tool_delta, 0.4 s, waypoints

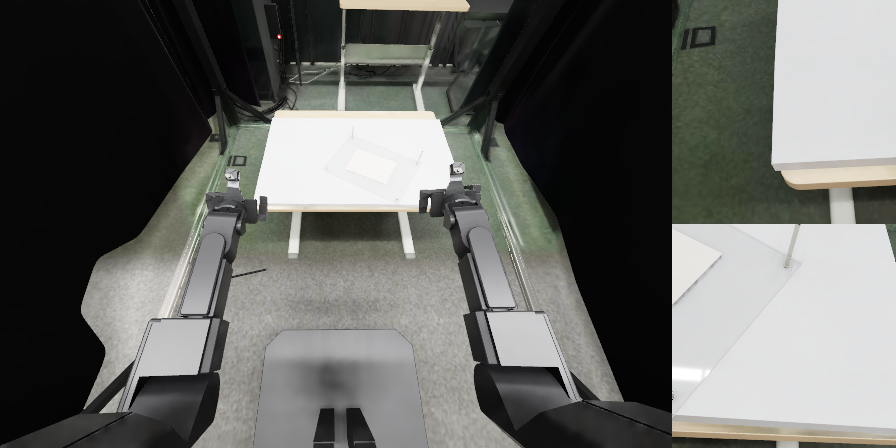R 304 502 394, 11 51 85, 98 -18 -1, 99. L -257 519 378, -11 55 83, 99 17 2, 99. Base. Camera 689, 1 87 50, 100 -1 0

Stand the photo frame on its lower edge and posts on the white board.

B520501500
